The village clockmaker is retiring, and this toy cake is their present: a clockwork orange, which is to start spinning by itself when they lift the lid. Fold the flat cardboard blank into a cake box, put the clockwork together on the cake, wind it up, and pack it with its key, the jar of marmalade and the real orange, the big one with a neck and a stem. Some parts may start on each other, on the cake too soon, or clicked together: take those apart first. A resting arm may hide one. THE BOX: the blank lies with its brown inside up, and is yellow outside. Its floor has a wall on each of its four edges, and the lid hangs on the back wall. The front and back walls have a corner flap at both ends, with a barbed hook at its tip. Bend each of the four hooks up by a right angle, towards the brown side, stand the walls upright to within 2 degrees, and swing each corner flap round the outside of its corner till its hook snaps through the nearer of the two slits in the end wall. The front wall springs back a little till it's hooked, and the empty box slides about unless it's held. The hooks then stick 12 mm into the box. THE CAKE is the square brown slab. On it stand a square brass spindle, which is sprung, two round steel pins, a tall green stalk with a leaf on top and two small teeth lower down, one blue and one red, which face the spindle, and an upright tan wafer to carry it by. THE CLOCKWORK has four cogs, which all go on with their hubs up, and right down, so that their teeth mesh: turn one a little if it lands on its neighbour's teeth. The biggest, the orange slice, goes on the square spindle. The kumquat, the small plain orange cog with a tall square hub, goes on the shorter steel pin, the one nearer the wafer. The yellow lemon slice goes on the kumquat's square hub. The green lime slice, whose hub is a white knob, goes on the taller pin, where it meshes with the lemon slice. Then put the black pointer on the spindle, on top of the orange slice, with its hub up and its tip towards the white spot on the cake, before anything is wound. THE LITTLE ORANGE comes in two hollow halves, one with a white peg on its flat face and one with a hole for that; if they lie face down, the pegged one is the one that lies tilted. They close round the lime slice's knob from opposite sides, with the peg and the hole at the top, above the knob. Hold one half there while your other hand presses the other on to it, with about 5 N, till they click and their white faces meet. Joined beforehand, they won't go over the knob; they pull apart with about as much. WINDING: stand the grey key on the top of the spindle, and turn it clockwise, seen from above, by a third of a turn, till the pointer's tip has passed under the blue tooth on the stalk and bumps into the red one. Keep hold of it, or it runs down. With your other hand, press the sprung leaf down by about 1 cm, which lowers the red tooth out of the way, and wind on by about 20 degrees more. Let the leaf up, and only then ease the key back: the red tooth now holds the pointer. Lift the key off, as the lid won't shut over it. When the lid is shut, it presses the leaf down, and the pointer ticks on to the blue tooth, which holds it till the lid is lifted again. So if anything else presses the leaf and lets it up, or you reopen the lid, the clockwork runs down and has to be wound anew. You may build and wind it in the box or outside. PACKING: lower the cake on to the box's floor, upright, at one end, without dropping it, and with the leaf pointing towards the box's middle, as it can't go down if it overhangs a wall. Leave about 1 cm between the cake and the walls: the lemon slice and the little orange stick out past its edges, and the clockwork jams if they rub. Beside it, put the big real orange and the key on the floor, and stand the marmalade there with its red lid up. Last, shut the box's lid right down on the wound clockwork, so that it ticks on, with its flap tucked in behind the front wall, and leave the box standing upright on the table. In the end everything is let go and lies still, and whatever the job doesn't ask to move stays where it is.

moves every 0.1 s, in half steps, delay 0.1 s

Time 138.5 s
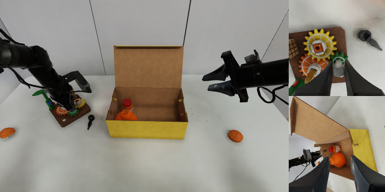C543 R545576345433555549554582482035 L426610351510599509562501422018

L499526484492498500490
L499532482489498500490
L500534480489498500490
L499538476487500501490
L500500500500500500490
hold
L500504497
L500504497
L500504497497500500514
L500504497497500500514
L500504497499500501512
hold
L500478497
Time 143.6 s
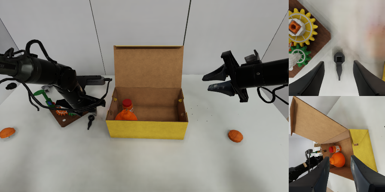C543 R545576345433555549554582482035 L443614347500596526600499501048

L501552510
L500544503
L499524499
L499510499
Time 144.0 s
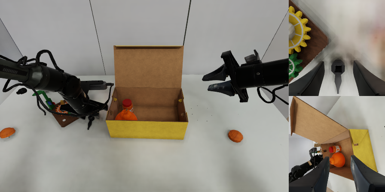C543 R545576345433555549554582482035 L444621349501596528600499502048

L497504497500500500460
L497504497500500500460
L496504496500500500466
L496504496499500499480
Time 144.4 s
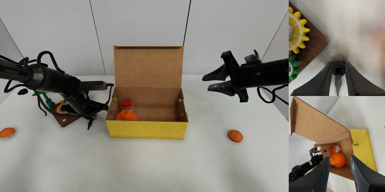C543 R545576345433555549554582482035 L444621349501596528600499502021

L497504494497500500480
L496504496499500501480
L494478494
L494454494500498500490
L487424496503496500490
L482404501504496499490
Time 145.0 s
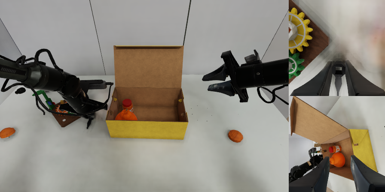C543 R545576345433555549554582482035 L443617348500596528600499502021

L452398514506488497490
L422402521504480499490
L393424528499472499490
L381444531494470500490
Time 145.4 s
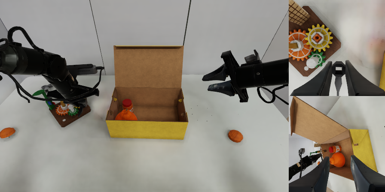C543 R545576345433555549554582482035 L434602353498595532599499511021

L393464528493474499490
L408482521492478497490
L435504511492484497490
L456516507493488499490
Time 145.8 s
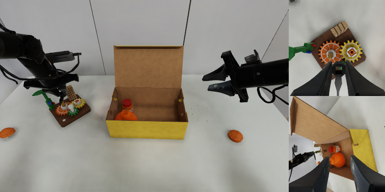C543 R545576345433555549554582482035 L418597358494595530597499524021

L477530503496494499490
L490538501
L494528500
L496516499
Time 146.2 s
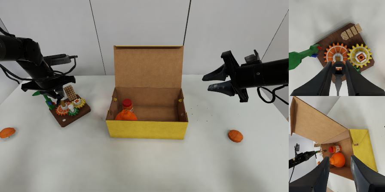C543 R545576345433555549554582482035 L415602358493596527596499527021

L497506497
L497502497
L497502497
L497504497
L497504497
L497502497
L497502497
L497502497
L497502497
L497502497
L497502497
hold
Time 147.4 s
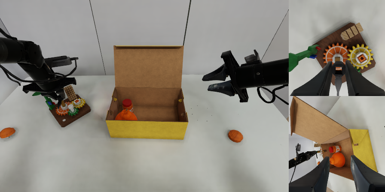C543 R545575345433555549554582482035 L415602358493596527596499527021

hold
hold
hold
hold
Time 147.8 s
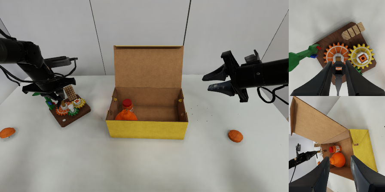C543 R545575345433555549554582482035 L415603358494596527596499527021

L499502504499498499490
L496504507499494499490
L496506507
L497506506
L500510503
L500512503
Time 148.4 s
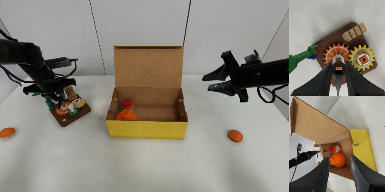C543 R545575345433555549554582482035 L414604358494596526596499528021

L500514503
L500516503
L499520501
L499516501
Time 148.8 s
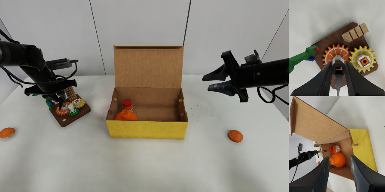C543 R545575345433555549554582482035 L414606359494596527596498529021

L499518501
L499522501
L499518501
L499518501
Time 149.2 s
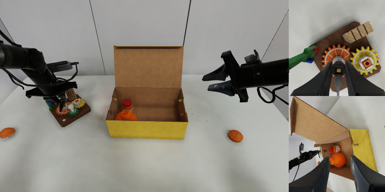C543 R545575345433555549554582482035 L414609359494596526596498529021

L499518501
L499516501
L499516499
L499518496497500503490
